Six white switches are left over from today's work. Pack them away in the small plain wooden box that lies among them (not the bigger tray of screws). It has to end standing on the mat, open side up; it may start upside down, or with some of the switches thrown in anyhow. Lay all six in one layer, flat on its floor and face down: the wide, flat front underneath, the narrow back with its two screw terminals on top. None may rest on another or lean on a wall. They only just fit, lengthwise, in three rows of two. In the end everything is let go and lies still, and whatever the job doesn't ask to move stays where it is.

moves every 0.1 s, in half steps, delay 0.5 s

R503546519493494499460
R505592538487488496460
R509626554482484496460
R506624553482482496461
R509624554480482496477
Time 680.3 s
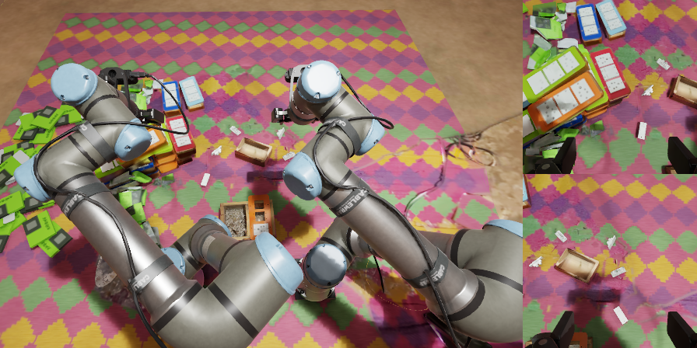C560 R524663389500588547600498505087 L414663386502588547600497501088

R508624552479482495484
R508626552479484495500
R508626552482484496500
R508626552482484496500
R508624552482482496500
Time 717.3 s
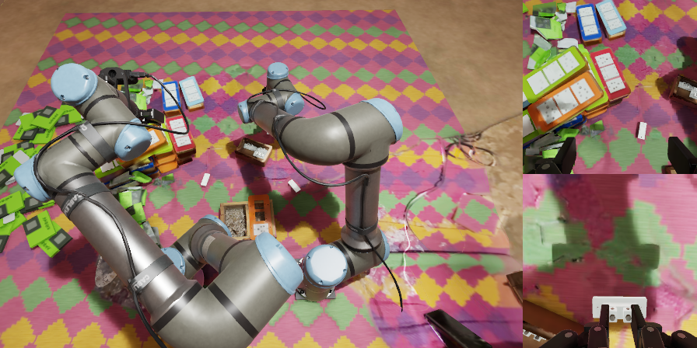C560 R509751449500600500600500506024 L414663386502588547600497501087

R471498479500512500490
hold
hold
hold
hold
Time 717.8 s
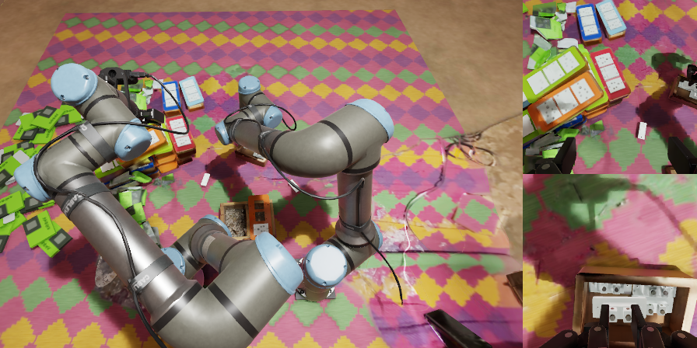C560 R486750433501600499595499470024 L414663386502588547600497501087

R500522500
R502540499498500501490
R502550499
R500544500496500502490
R499534503
R500526504
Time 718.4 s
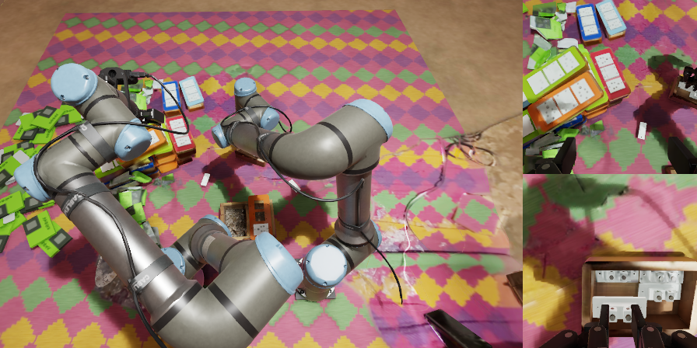C560 R483749430500600499594499465024 L414663386502588547600497501087

R500516504
R501514502
R500508500
R502506499
hold
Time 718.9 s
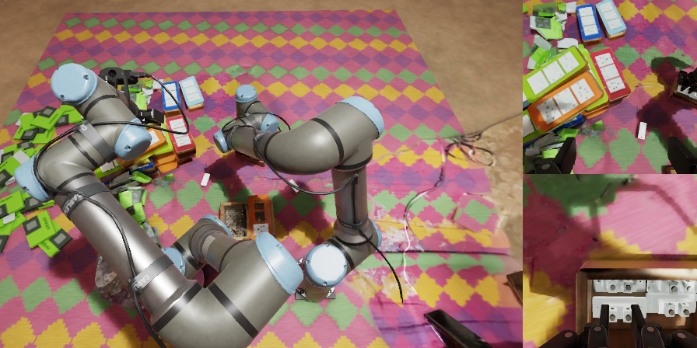C560 R483758430500600498594500465024 L414663386502588547600497501087

hold
hold
hold
hold
hold
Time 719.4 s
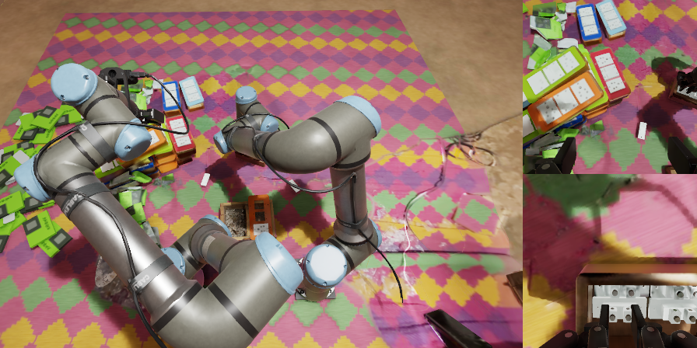C560 R482760431499600498594500465024 L414663386502588547600497501087

R502502499500500500514
R502502499500500500507
R502490499500500500507
R502478499
R499448498496516506500
R495426498494530514500
R468430476488550524500
R443450453485558528500
R417476428482566531500
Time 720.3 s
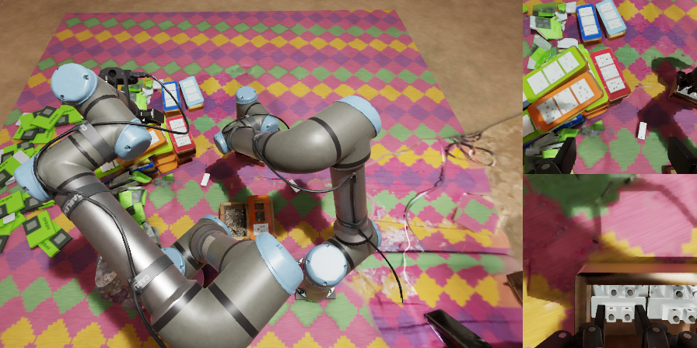C560 R483760431500600498594500465031 L414663386502588547600497501087

R408488419484564530500
R403496414484564530500
R404496416484564530500
R404496416482564531500
R404496416482564531500
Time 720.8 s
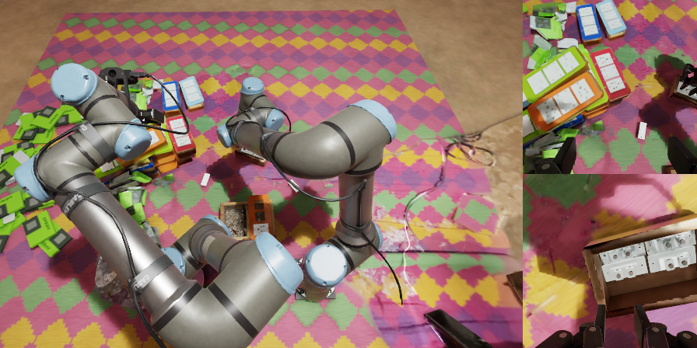C560 R476748425483598492577508437030 L414663386502588547600497501087

R407498417482564531500
R410500420484566530500
R436530445483564529500
R461556468483562529500
R488548490488536517500
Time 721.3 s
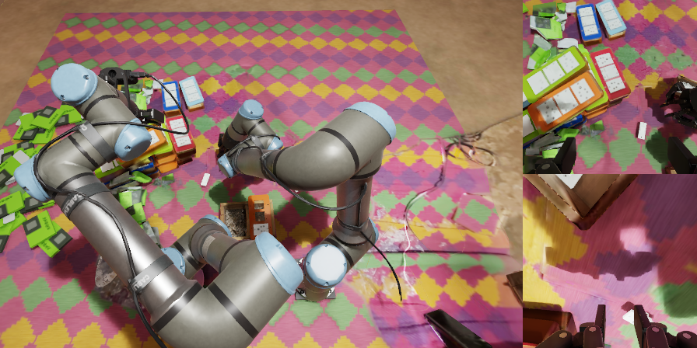C560 R454747406456590495533511406030 L414663386502588547600497501087

R496520493495514507500
hold
hold
hold
hold
